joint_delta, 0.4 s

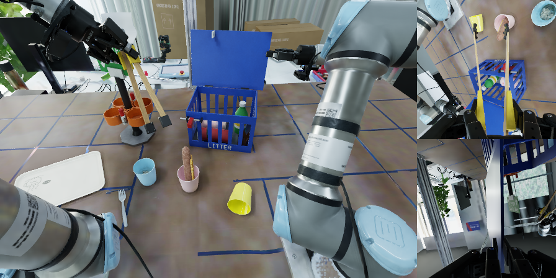R joints 61 -51 62 -8 -21 8, 675 -305 331, 15 99 2, -97 14 20, 13. L joints -75 -76 -100 -101 47 219, 435 161 424, 10 -69 -72, 41 69 -60, 48. Camera -144 -25 651, 73 -3 -68, -6 -100 -2

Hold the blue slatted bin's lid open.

R500500500500500500499 L485497510512499509499
